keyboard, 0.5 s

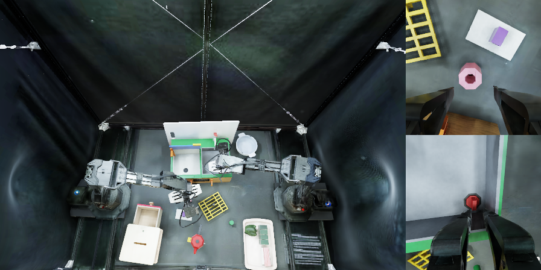R 140 1139 352, 17 98 13, 98 -18 3, 14. L -60 1175 222, 3 100 -6, -95 1 -32, 50. Camera 1239, 2 90 44, 100 -2 0

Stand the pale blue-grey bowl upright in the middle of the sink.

R> d57 r22 w48 k4 q32 l1 z7 L> a72 r85 s82 i14 e19 j1 x11
